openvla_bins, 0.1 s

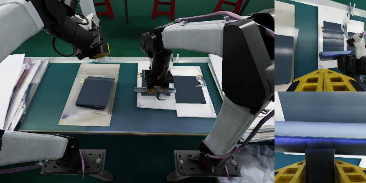R 77 -2 586, -1 65 76, 100 0 2, 29. L -109 -131 479, 45 15 88, 88 -28 -40, 0. Camera 553, -1 -58 -82

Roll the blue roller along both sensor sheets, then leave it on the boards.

128 128 128 129 128 128 0 128 128 128 128 128 128 0
